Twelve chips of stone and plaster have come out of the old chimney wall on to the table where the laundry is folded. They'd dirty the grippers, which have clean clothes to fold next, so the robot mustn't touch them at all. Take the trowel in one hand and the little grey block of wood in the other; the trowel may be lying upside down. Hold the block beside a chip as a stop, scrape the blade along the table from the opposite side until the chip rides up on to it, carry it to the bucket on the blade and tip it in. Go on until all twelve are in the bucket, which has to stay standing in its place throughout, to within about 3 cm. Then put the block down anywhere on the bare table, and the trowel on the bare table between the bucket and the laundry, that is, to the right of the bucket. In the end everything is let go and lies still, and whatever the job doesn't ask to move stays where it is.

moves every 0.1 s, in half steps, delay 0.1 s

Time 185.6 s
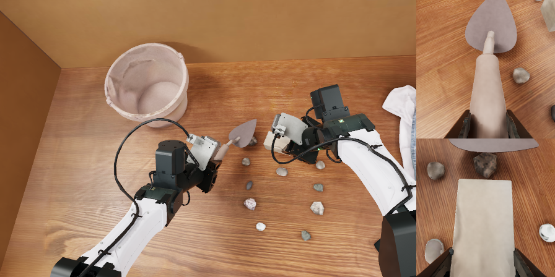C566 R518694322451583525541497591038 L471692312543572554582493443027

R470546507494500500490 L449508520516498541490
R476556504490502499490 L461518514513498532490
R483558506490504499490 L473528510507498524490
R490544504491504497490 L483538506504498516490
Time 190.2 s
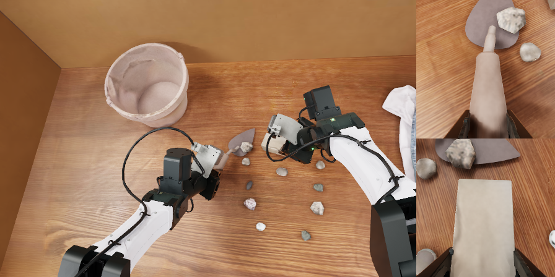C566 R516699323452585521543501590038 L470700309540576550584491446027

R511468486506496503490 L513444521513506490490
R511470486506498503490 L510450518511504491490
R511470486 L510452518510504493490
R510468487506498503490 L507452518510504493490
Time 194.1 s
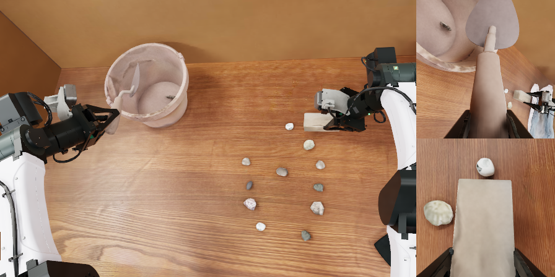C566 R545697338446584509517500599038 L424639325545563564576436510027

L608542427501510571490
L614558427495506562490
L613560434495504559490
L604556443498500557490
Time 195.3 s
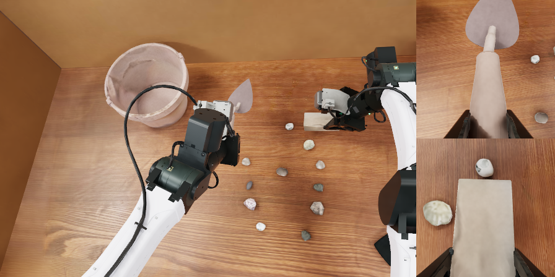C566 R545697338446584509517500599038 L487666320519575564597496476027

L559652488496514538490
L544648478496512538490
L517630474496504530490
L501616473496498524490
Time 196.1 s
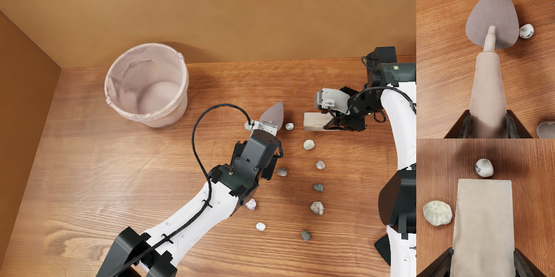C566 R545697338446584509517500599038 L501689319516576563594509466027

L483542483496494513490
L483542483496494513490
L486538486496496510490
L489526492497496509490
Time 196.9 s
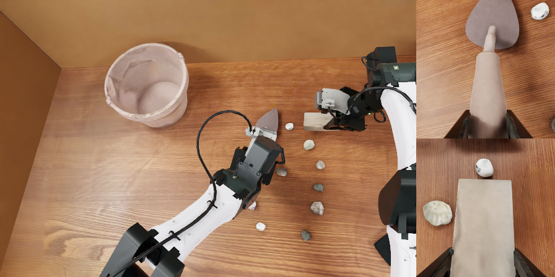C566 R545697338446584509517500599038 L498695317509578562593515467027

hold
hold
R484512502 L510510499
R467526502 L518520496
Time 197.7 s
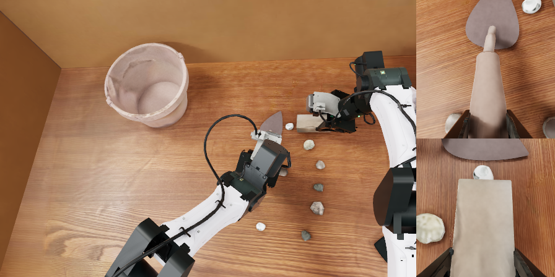C566 R540702339446584510515498599038 L502699316510578562593514467027

R497514494496504499490 L508520497
R499514490494502497490 L504516496
R498514487493502499490 L510514493
R497510489493502499490 L518514493
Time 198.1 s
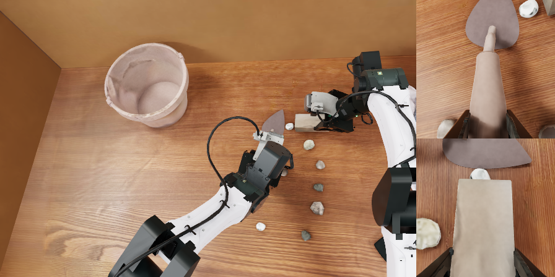C566 R540702340446584511516498599038 L503700317510577564594514468027

R497510489493502499490 L525512491
R499508490 L534512491
R497506492 L538510493494504500490
R497502494 L541508493494506500490
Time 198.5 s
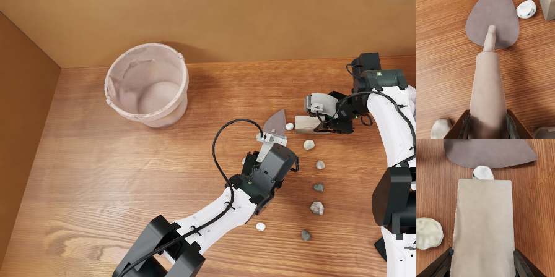C566 R540704339447584509517500599038 L506700316507576565594516471027

R499500496 L542508491496506499490
R499500496 L542508491494506497490
L537506491494506497490
L530504496494506497490
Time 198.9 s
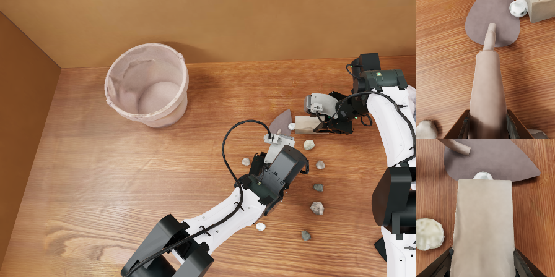C566 R540704339446584509517500599038 L510701315507576565594516471027

R501488499 L521498496494506494490
R506476497 L516492496493508490490
R517464497 L506488497493508482490
R528452505506500497490 L494482500493508476490
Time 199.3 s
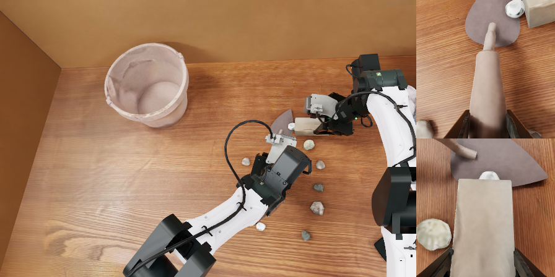C566 R540703335446584504517506598038 L510701315508576564595514471027

R537446517513500498490 L484474499491508466490
R538446521517498500490 L475462500490508462490
R543458519516498501490 L473446502494506469490
R541464521516500501490 L476432504498506476490
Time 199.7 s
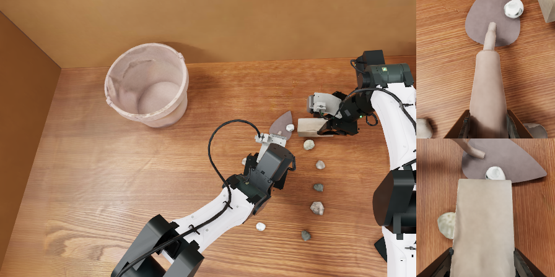C566 R542697334448585504517506598038 L506701315520578559595499469027

R530476521516498501490 L492436503501506482490
R520484517511498503490 L499450501503506486490
R514484517511498503490 L501468499503506491490
R514484520511498503490 L499476499500504494490
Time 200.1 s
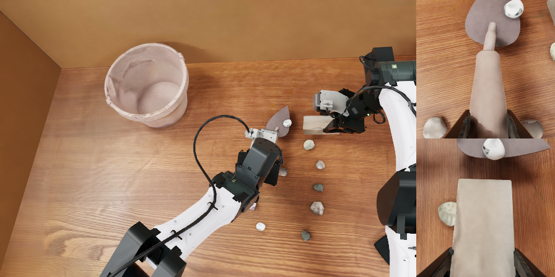C566 R545696335448585505516504599038 L505696315524577559595494469027

R516488518511500503490 L499472501503504494490
R514490520511500503490 L500470503503504494490
R513500510 L499472504503502494490
R506498506 L500480503
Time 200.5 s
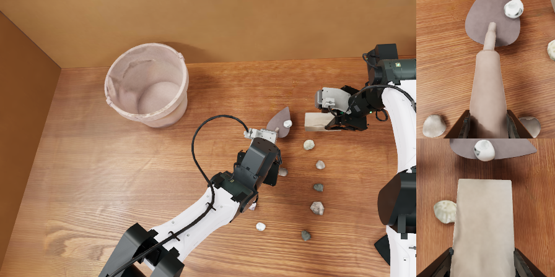C566 R546694336448585508517501599038 L505694315526576559594492468027

L500492500
R496500501
R496500501
hold
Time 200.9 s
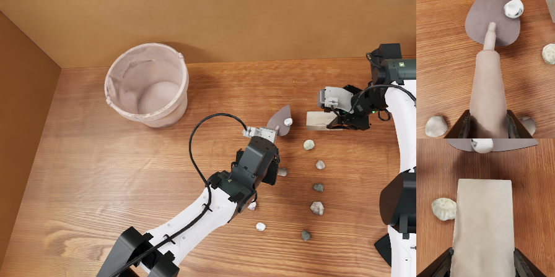C566 R547694337447584509516499599038 L505693315527576559594492467027

hold
hold
hold
hold
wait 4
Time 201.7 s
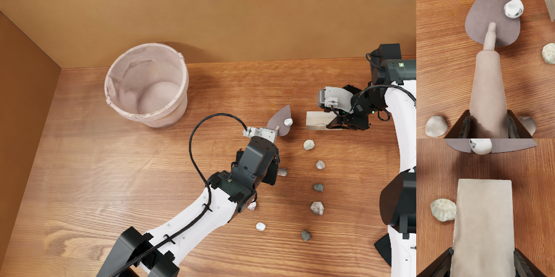C566 R546695337447584509516500599038 L505693315527576559594492467027

hold
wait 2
R519498463500514500490 L463464492500490500490
R538498425500528500490 L426428481499480501490
R550480386494540500490 L399394480501470499490
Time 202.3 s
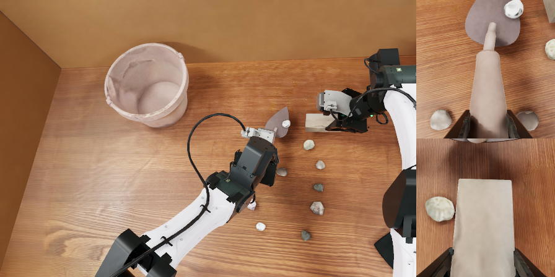C566 R547701331447584510520501598038 L500690312524579557595493470027

R560452393501546499490 L394382483504464499490
R547466429501536499490 L391394483503462500490
R531496457499526499490 L395402487500462500490
R514508483497516497490 L400394497504462499490
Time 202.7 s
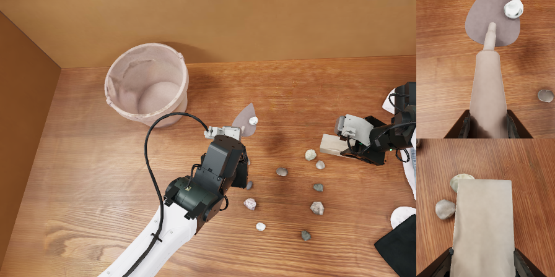C566 R555698317449584521538500593038 L478671306510581558599495489027

R508504489496510499490 L401380506508462497490
R510486501500506497490 L397386519510466496490
R509480506503504497490 L391402528510470496490
R509480506504504496490 L384432543507480496490
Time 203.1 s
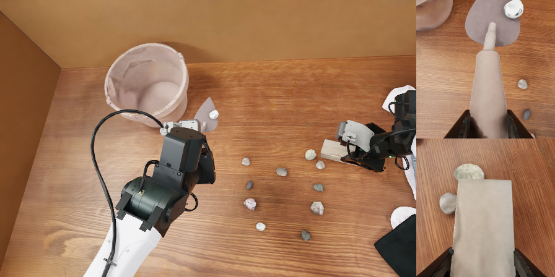C566 R554700316449584520539502592038 L461655307500580561600494507027

R510480507504504496490 L384454552503492494490
R509482506503504497490 L385470563503502494490
R506484506 L389484573500510494490
R504490504 L410502571494514475490
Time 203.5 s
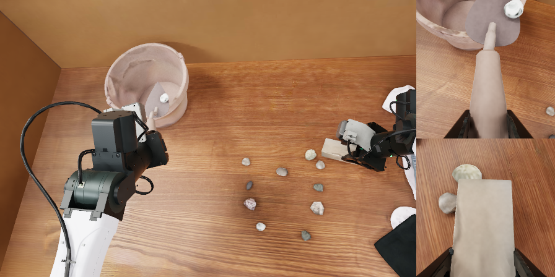C566 R555699316450584521541501591038 L436648315495578563598492518027

R503494503 L430506568493516453490
R501494504 L467502560492516419490
R501494504 L495496557493514393490
R501496504 L513496552495512374490
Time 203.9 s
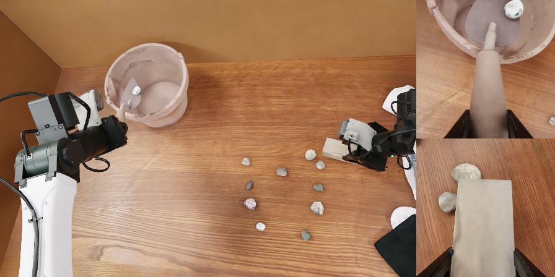C566 R555698316451585521541502591038 L421649322517580557591465521027

R501494507 L519496552495508363490
R500494506 L524494546496506370490
R500496506 L524488541498506380490
L528474525504508428490
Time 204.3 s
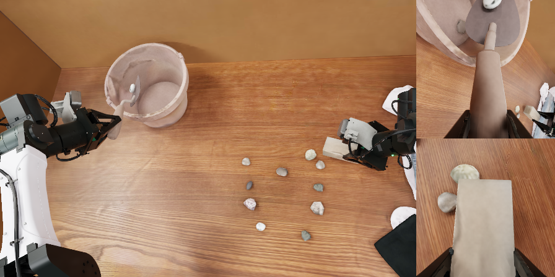C566 R556698316451584521541501591038 L418653327559561553556422527027

L526462514511508469490
L521448496520510528490
L517442480527512569490
L539444460532516590490
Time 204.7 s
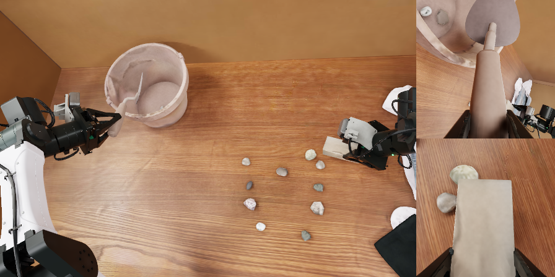C566 R556698316451584522541501591038 L419649327557561555559423524027

L563460447528522592490
L593502434515524576490
L605534433505522566490
L613548431502522561490
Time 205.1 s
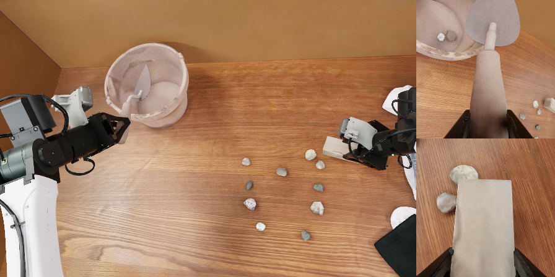C566 R556698316451584522541501591038 L435641316535572560589454503027

L614540433502520558490
L609546455506520551490
L604558479506518545490
L602584510502516535490
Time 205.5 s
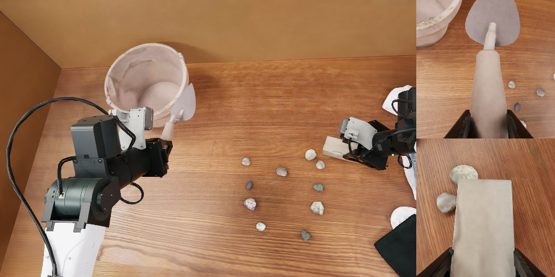C566 R556698316451584522541501591038 L460646306525576560597483482027

L602602530499516530490
L604612543497516525490
L608624542495518526490
L609628529495522526490
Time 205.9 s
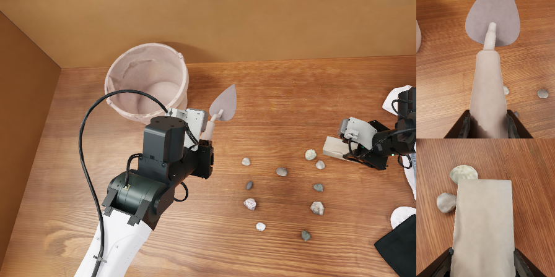C566 R556698316451584522541501591038 L476657311524576560595493470027

L609626520497526525490
L605632499499530530490
L603638484499534533490
L585636474499530533490
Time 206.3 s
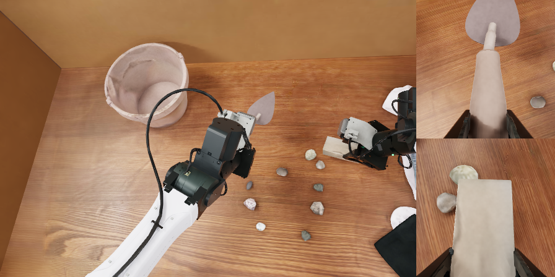C566 R556698316451584522541501591038 L496673314526577558589504455027

L569630473499526527490
L541616476499516521490
L522606477496508516490
L507580482496502513490
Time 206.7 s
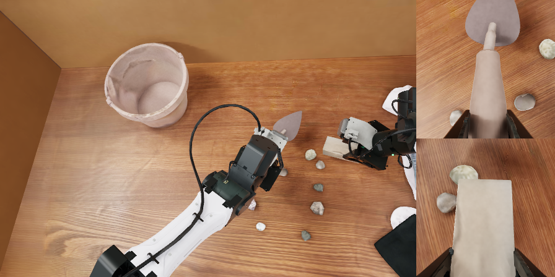C566 R556698316451584522541501591038 L505688310526578557583512445027

L501558487494500511490
L501540490496500507490
L504536493496500507490
L504536490496500507490
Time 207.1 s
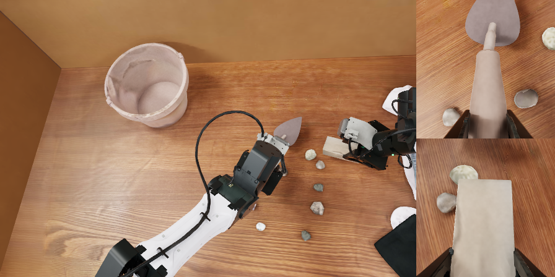C566 R556698316451584522541501591038 L505690310525578557583513445027

L504536490496500507490
L503530491496500504490
L500520494
L499510499
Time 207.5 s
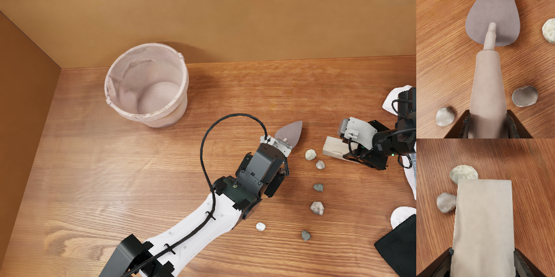C566 R556698316451584522541501591038 L505694309523580555582515444027

L500504500
hold
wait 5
R480488492500504500490 L487474499500504500490
R462476485500510500490 L475448500500508500490
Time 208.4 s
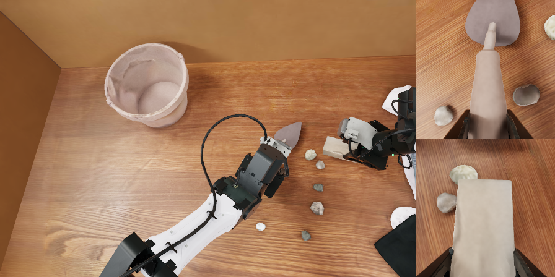C566 R556698317451584522542500591038 L505695309523580555582515445027

R430478468500518500490 L431442502500520500490
R402484451496524501490 L397430514507530496490
R391498440490532501490 L373436515510538496490
R396508437486538503490 L373456507507548499490
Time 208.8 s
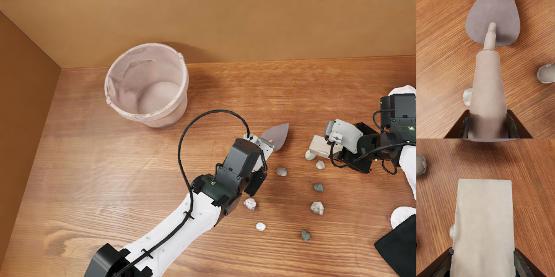C566 R541693314452582531547494588038 L488690311524581553579515441027

R405514437484542502490 L383476497504558499490
R409514441483544500490 L390484495506562497490
R410514443484544499490 L402490497508562494490
R412514447487546499490 L415492498511562491490
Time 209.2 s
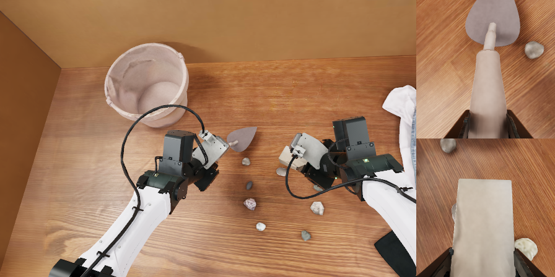C566 R521693306455582535558497581038 L464691312531584545568514428027

R420516450489546497490 L456508499511552491490
R427516454490546496490 L490524501511540491490
R462528468493538496490 L513512504511530491490
R490538482494532494490 L517500497507522490490
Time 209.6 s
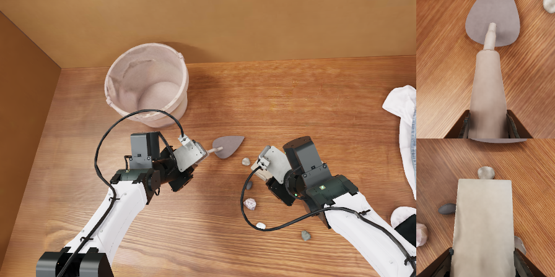C566 R504693300459583539568500573038 L456696312538582542555516418027

R514536489494524494490 L514494494504514490490
R523532491496518493490 L513490496504510490490
R520530489494512492490 L510492496501508490490
R518528487494508492490 L510490496501508490490
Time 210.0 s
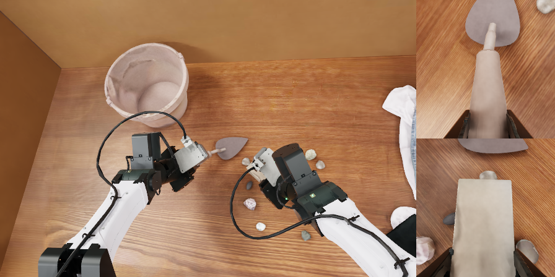C566 R504694300462582542574500567038 L457696312540582541552517416027

R515526487496508493490 L508492497501508493490
R515526487496506493490 L506494497500506494490
R513522487496504493490 L504496499
R506512494 L500496500
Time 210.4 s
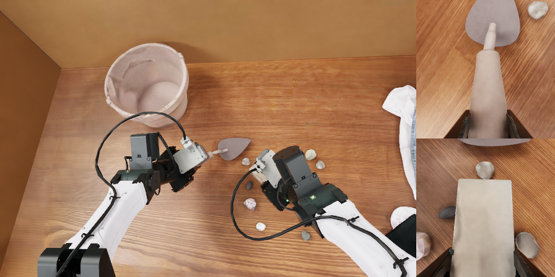C566 R506697299465584541576500565038 L458695311544580540550515415027

R503508497 L500496503
R501508496 L499496504
R501508496 L499496504
R500506497 L499496504
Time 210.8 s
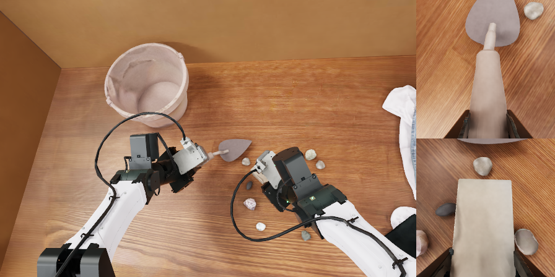C566 R506697299466584542576499565038 L458695311545580540550514414027

R499504499 L499496507
L500496506
L499496507
L497496506
L499496504
L500498503
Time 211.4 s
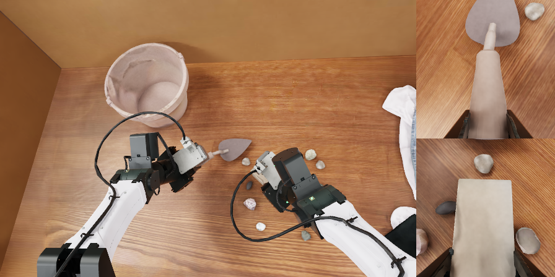C566 R506698299466585541576499565038 L458695311545580540550515415027

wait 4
R486512511 L499510499
R473526521 L497522497503498500490
R472528529 L499528493
R473510536506502503490 L501536482
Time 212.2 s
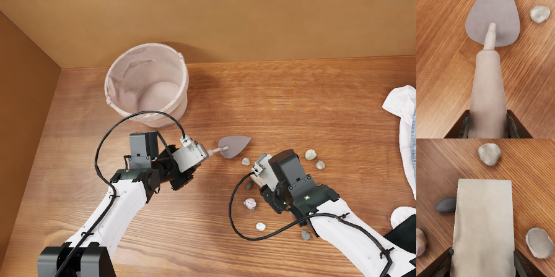C566 R504703299466586538575500566038 L458694314545578544550519416027

R483502528506504503490 L505550466490500499490
R490502521 L508552466492500500490
R494502514 L508542466492500500490
R496500513 L507530470492498500490
